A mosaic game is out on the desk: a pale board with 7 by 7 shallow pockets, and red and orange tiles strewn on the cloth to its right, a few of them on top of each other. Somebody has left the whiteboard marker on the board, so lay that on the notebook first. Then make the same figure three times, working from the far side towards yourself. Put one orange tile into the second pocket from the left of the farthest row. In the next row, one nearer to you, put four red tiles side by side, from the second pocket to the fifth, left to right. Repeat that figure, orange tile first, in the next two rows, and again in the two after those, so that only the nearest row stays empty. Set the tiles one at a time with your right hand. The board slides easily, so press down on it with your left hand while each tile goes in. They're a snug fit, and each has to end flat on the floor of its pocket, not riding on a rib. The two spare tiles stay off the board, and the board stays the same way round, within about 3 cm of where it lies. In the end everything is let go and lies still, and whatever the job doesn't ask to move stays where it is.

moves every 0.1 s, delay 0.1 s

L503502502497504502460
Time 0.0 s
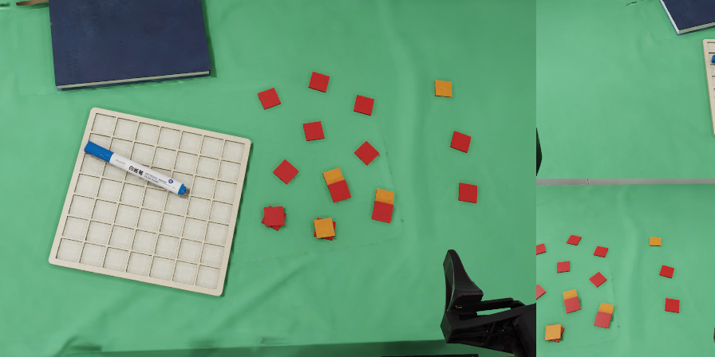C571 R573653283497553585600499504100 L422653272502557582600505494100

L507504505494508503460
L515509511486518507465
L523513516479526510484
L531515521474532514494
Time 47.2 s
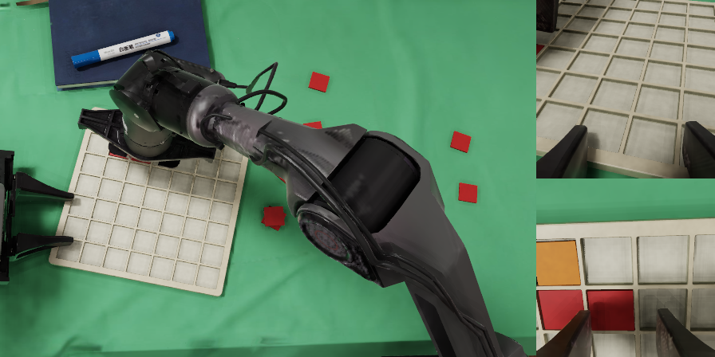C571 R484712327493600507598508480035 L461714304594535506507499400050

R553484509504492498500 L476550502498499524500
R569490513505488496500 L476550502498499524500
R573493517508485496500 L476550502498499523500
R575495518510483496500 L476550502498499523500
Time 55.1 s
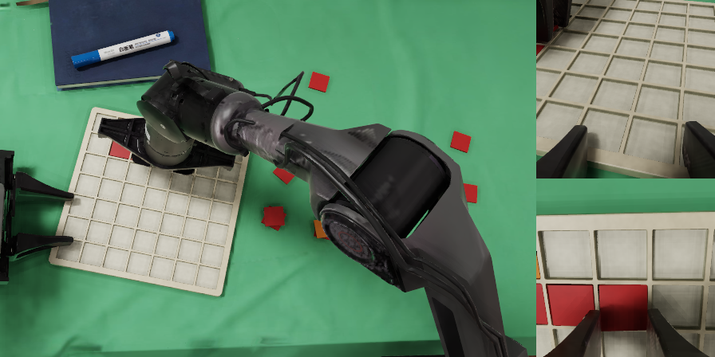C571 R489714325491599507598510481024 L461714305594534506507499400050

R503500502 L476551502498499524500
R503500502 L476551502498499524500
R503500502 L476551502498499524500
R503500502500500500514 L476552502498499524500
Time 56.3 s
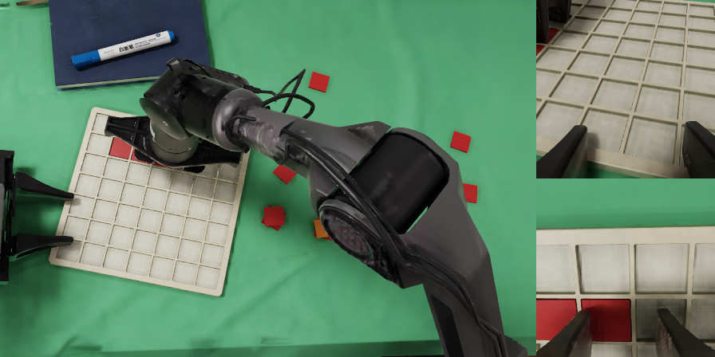C571 R491714326495600507598507481035 L461714305594534506507499400050

R516477497501497501500 L476552502498499524500
R540479492503484500500 L476551502498499524500
R559484489505472498500 L476551502498499524500
R570489489508460497500 L476551502498499524500
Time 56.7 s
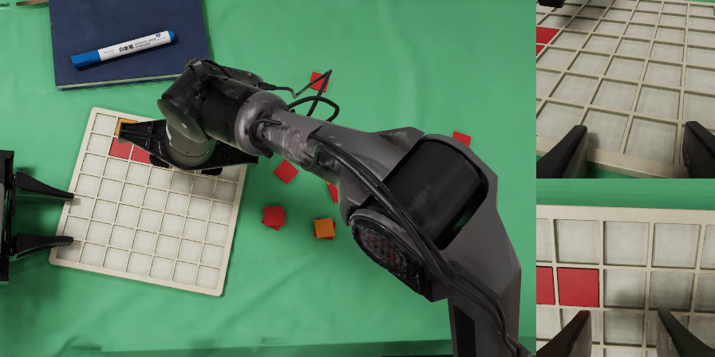C571 R499709323495600507599506491035 L461714305594534506507499400050

R570492491510453497500 L476551502498499524500
R567494493512449497500 L476552502498499524500
R564495493512448496500 L476552502498499524500
R563496493512447496500 L476552502498499524500
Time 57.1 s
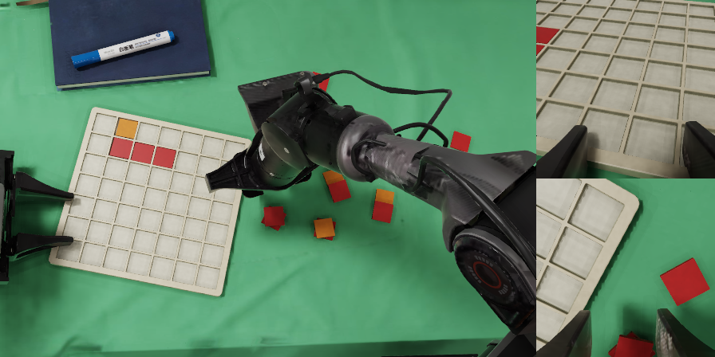C571 R526707317494599511589501546035 L461714305594534506507499400050

R563497493512447496500 L475552501498499524500
R566499492512448496500 L476551502498499524500
R563500491511453497500 L476551502498499524500
R544499495509466498500 L476551502498499524500
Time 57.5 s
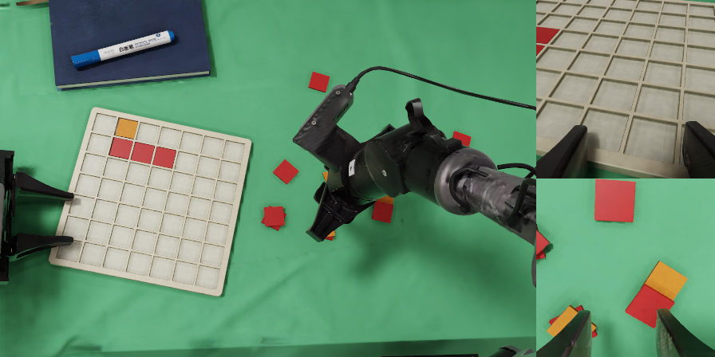C571 R549707313489598515548492587035 L461714305594534506507499400050

R538500496508474499500 L476551502498499524500
R539502496507479499500 L476551502498499524500
R530508496506486499500 L476551502498499524500
R516512497504492500500 L476551502498499524500
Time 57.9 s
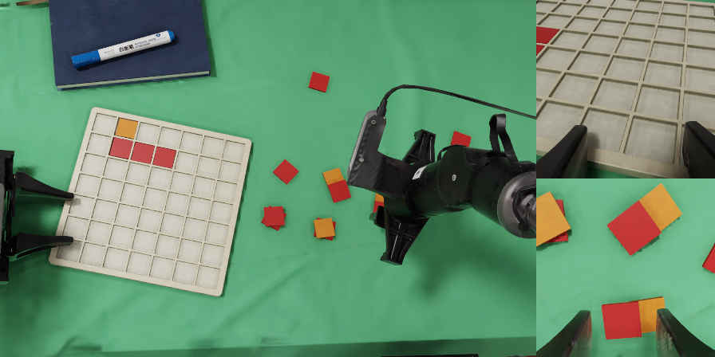C571 R562708310485597517523487596035 L461714305594534506507499400050

R506509501503498500500 L476551501498499524500
R503505503 L476551501498499524500
R502502503 L476551502498499524500
R502502502 L476551502498499524500
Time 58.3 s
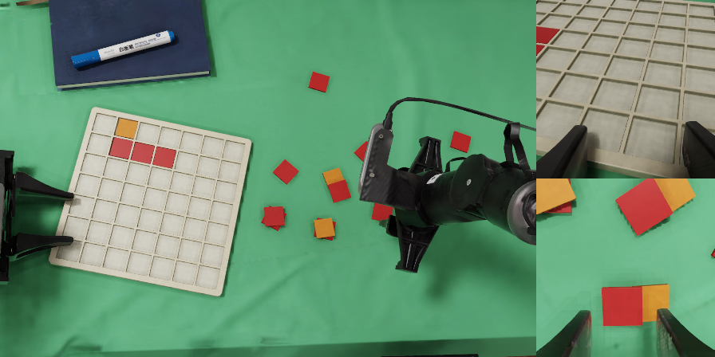C571 R562710310484597519520485597035 L461714305594534506507499400050

R502502502 L476551502498499524500
R502502502 L476550502498499524500
R501501502 L476550502498499524500
L476550501498499524500
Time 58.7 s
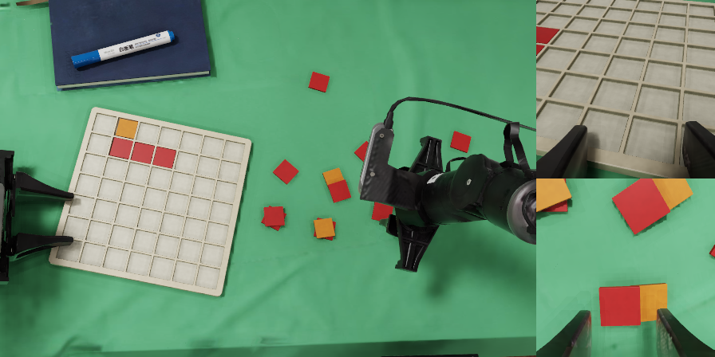C571 R562710310484597519521485596035 L461714305594534506507499400050

L476550502498499524500
L476550502498499524500
R503507500 L476550502498499524500
R506513499 L476550502498499524500
R505514499 L476550502498499524500
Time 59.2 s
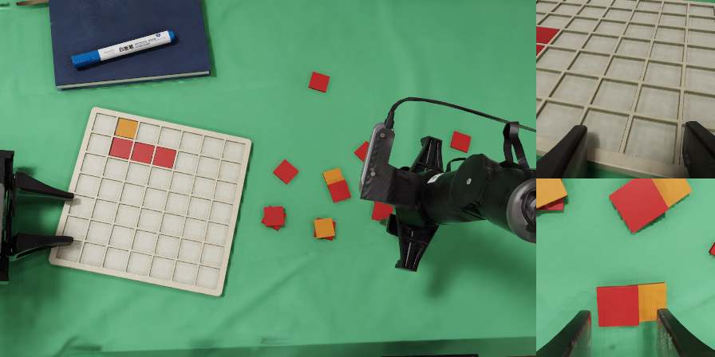C571 R563712311485597519522485596035 L461714305594534506507499400050

R503511500 L476550502498499524500
R501506500 L476550502498499524500
R500504500 L476550502498499524500
R500502498 L476550501498499524500
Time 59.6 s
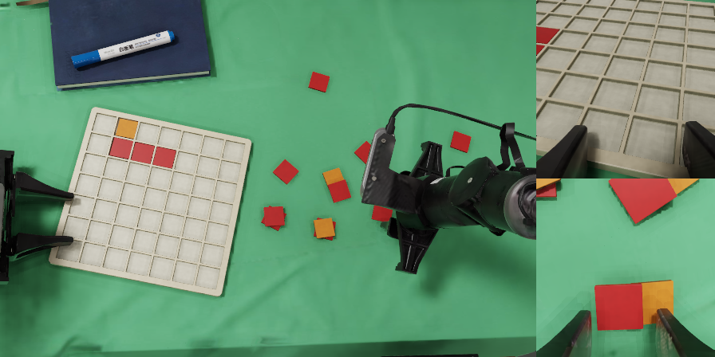C571 R564715311485597519522484596035 L461714305594534506507499400050

R500502498 L476550502498499524500
R500501497 L476550502498499524500
R500501497 L476550501498499524500
R500501497500499500485 L476550502498499524500
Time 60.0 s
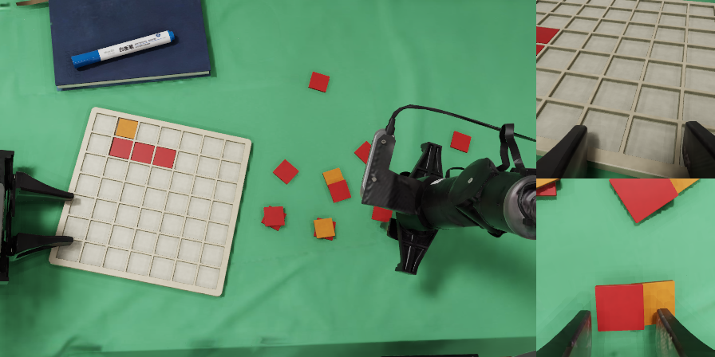C571 R564715311484597520522484596035 L461714305594534506507499400050

R500501497500499500485 L476550502498499524500
R500500500500499500493 L476550502498499524500
L476550502498499524500
L477550502498499524500
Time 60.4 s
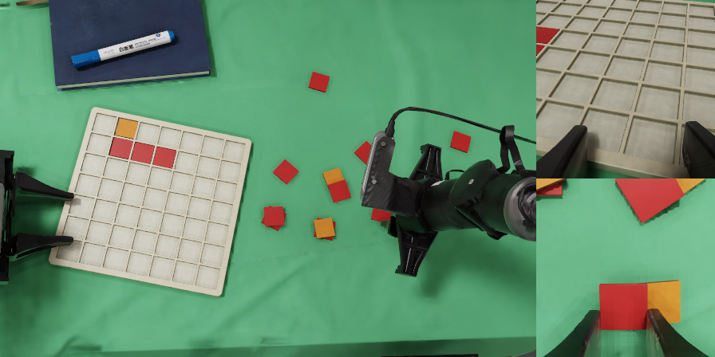C571 R564716310484597519522484596024 L461714305594534506507499400050

L476550501498499524500
R500500500500500500506 L476550501498499524500
L477550501498499524500
L477550501498499524500
L476550502498499524500
L476550502498499524500
L477550501498499524500
L477550502498499524500
L476550501498499524500
R500494500 L476550501498499524500
R500487500 L477550502498499524500
R488481503500503500490 L477550502498499524500
R475478506499506501490 L477550501498499524500
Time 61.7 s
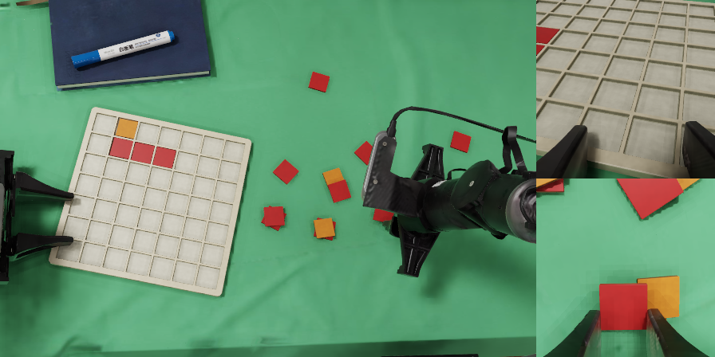C571 R564713310485597519522484596024 L461714305594534506507499400050

R460480510496516502504 L477550501498499524500
R464486509496518502500 L477550502498499524500
R456487510494526503500 L477549501498499524500
R467492507496519502500 L477550501498499524500
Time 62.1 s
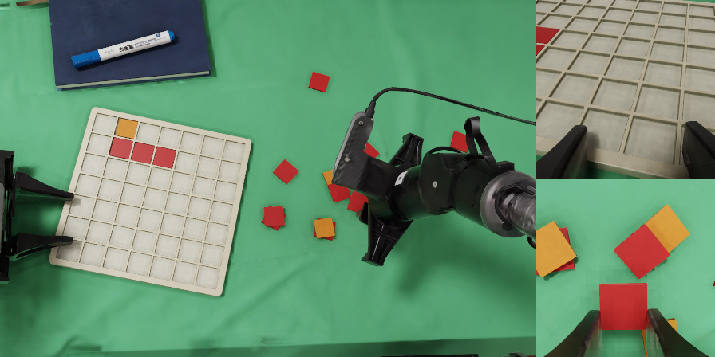C571 R552709311486598517539490592024 L461714305594534506507499400050

R458493509493529503500 L477550501498499524500
R451494510491536503500 L477550501498499524500
R442494511489545504500 L477550501498499524500
R441495511488548505500 L477550501498499524500
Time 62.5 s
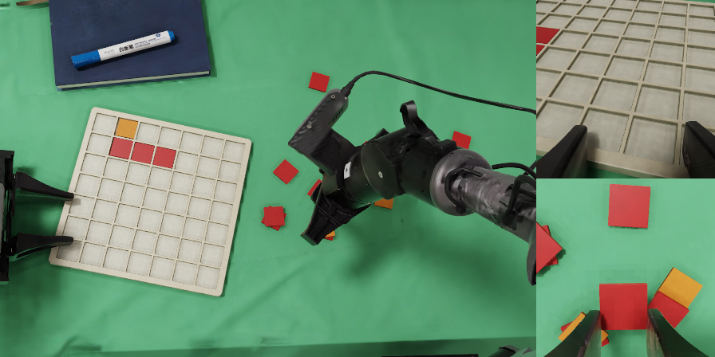C571 R539708314489599513565497576024 L461714305594534506507499400050

R441496510488549505500 L476550502498499524500
R440497509488549505500 L477550501498499524500
R435498509487549505500 L477549501498499524500
R431499509487549506500 L477550501498499524500
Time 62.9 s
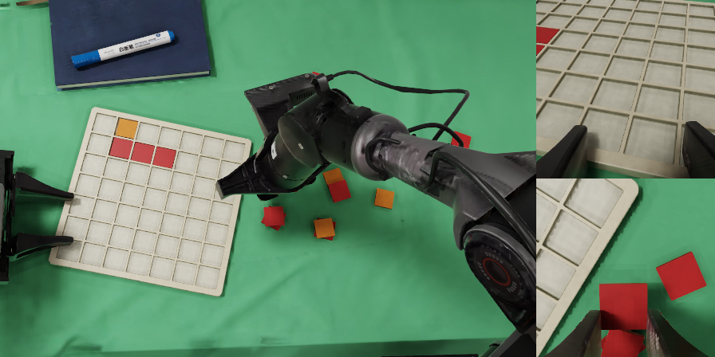C571 R520708318491599506594507533024 L461714305594534506507499400050

R434500508489542505500 L477550501498499524500
R438502506490534504500 L477550502498499524500
R452504504494521503500 L477550501498499524500
R463505502496511502500 L477550501498499524500
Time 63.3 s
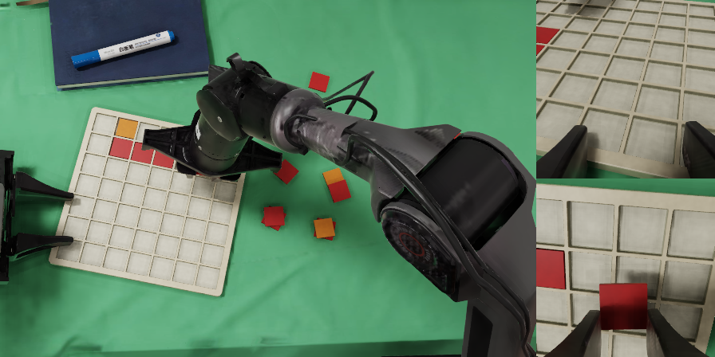C571 R500710321488599500598512487024 L461714305594534506507499400050

R478507502498505501500 L477550501498499524500
R486508502 L477549501498499524500
R494505502 L477549502498499524500
R497503502 L477549502498499524500
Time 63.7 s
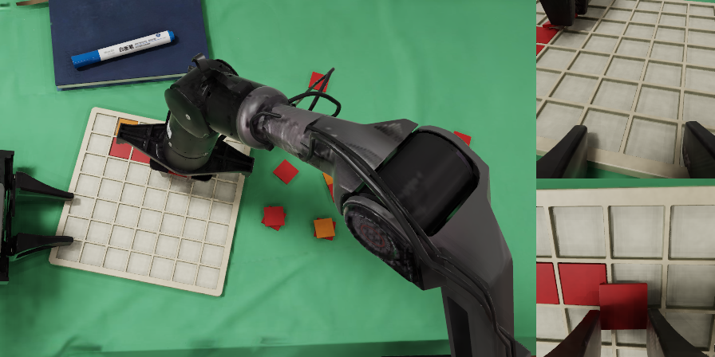C571 R494713322488599499598511481024 L461714305594534506507499400050

R502502502 L477549501498499524500
R506503502 L476550502498499524500
R510503503500501500500 L476550502498499524500
R514503504501500499500 L477550501498499524500
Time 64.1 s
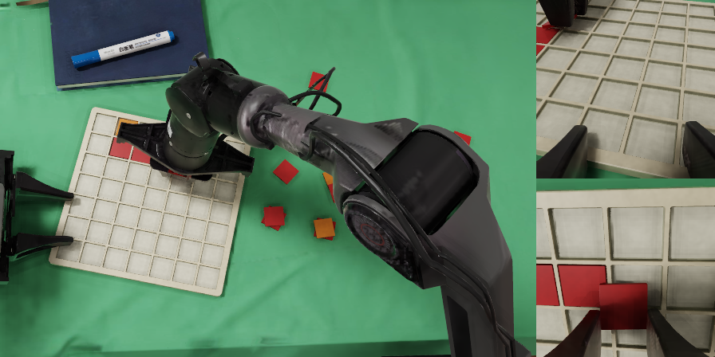C571 R494714322487599498597512481024 L461714305594534506507499400050

R512503505502500496500 L477550501498499524500
R510503507503499494500 L476550501498499524500
R507502505502499495500 L476550502498499524500
R504502503501500497500 L477550501498499524500
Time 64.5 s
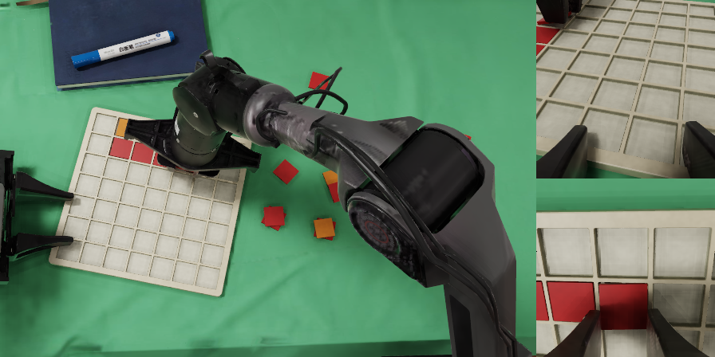C571 R496714324489599501598511481024 L461714305594534506507499400050

R504501502 L476550501498499524500
R504501502 L476550501498499524500
R504501502 L476550501498499524500
R504501502 L476550501498499524500
R503501502 L476550501498499524500
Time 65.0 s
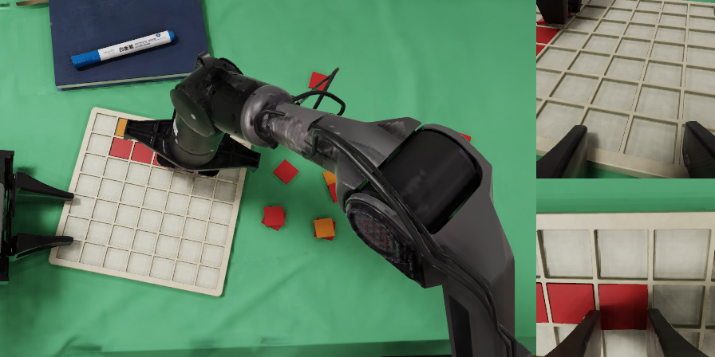C571 R496714324490599502598510481024 L461714305594534506507499400050

R503501502 L476551501498499524500
R503501501 L476550501498499524500
R503501501 L476551501498499524500
R503501501 L476551501498499524500
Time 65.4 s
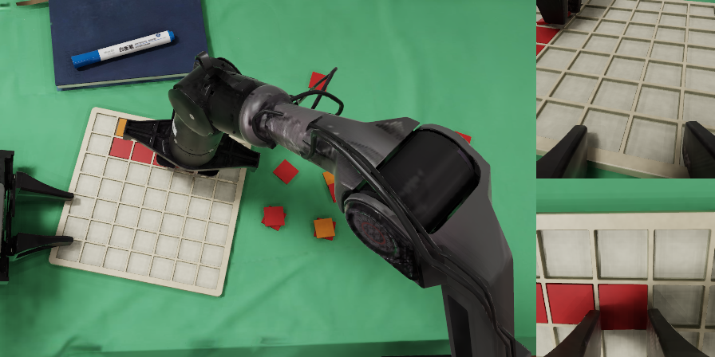C571 R496714324491600502598510482024 L461714305594534506507499400050

R503501501500500499514 L476551501498499524500
R503501501500500499511 L476551501498499524500
R502500501500500499505 L476551501498499524500
R497497498 L476551502498499524500
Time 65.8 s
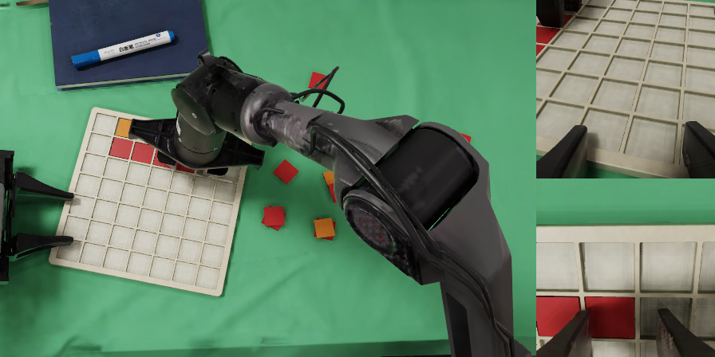C571 R498715325493600502598507481035 L461714305594534506507499400050

R495497497 L476551501498499524500
R495497497 L476551501498499524500
R494491498 L476551501498499524500
R493485498 L476551501498499524500
R504480497 L476551502498499524500
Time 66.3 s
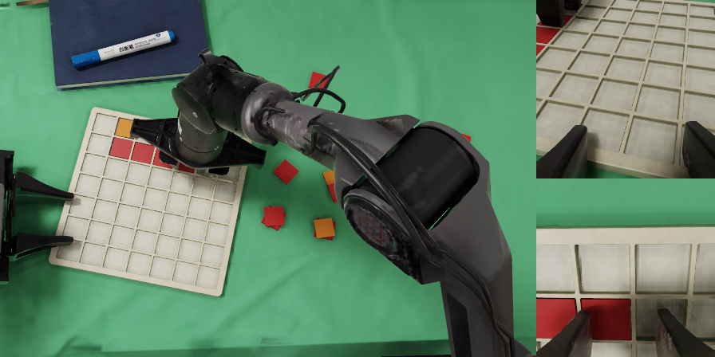C571 R498715325494600501598506482035 L461714305594534506507499400050

R514477498 L476552501498499524500
R539480494503501500500 L476552501498499524500
R560486491504501498500 L476551502498499524500
R574491489507501496500 L476551501498500524500
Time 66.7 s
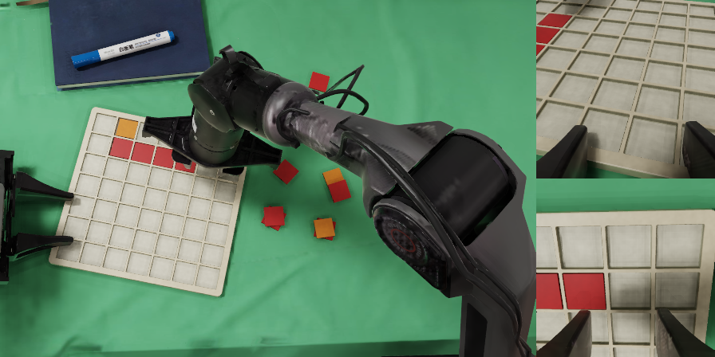C571 R509708322495600501598505480035 L461714305594534506507499400050

R578494493510500496500 L476551501498499524500
R579496493512499495500 L476552502498499524500
R579498493512499495500 L476552502498499524500
R578500492511499495500 L476552501498499524500
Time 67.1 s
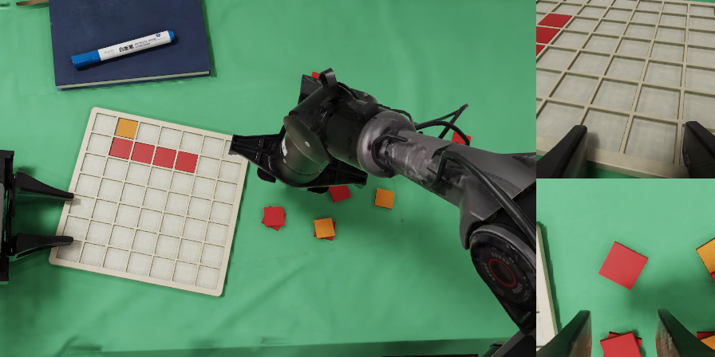C571 R536707318501599511598501478035 L461714305594534506507499400050

R576501492510499495500 L476551501498499524500
R565504493509498496500 L476551501498500524500
R555505494507498497500 L476551502498499524500
R532509497505497499500 L476551502498499524500
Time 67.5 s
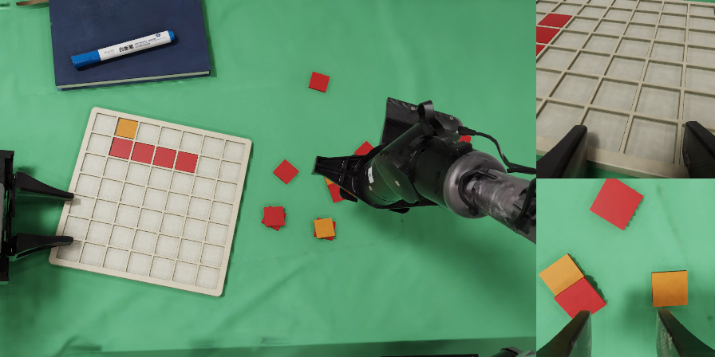C571 R560708315506598519597498477035 L461714305594534506507499400050

R515513498504497500500 L476551501498499524500
R503509501503497501500 L476551502498499524500
R500506501 L476551502498499524500
R500503501 L476551501498499524500
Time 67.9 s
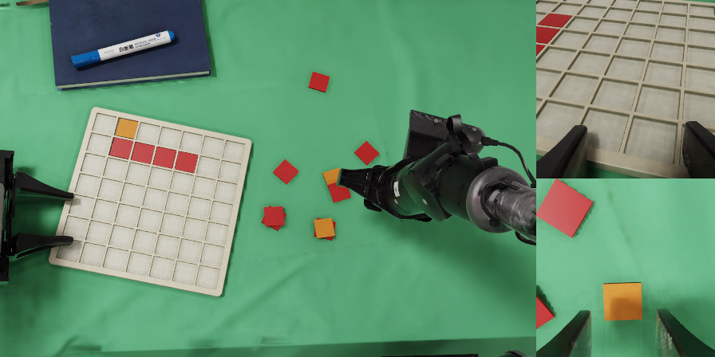C571 R563710315506597522598499479035 L461714305594534506507499400050

R500502500 L476551501498499524500
R500502500 L476551502498499524500
R500503500 L476551502498499524500
R500502499 L476551501498499524500
